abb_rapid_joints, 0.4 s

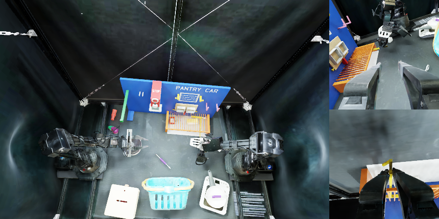R joints -12 1 46 143 -47 114, 153 -216 43, 44 -5 -90, 14 99 1, 4. L joints 31 -10 72 34 -63 1, 82 123 183, 1 -100 -5, -96 1 -27, 25. Camera -231 66 1244, 45 -4 -89, 1 -100 5
T_ROB_R: MoveAbsJ [-11.8,1.1,45.8,143.1,-47.2,114.2], vmax, fine, tool0;
T_ROB_R: g_MoveTo 3.7;
T_ROB_L: MoveAbsJ [30.6,-10.0,71.7,34.2,-62.7,0.9], vmax, fine, tool0;
T_ROB_L: g_MoveTo 25.2;

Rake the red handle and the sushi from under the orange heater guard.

T_ROB_R: MoveAbsJ [-14.1,2.3,44.7,141.9,-46.6,112.3], vmax, fine, tool0;
T_ROB_R: g_MoveTo 0.0;
T_ROB_L: g_MoveTo 25.9;
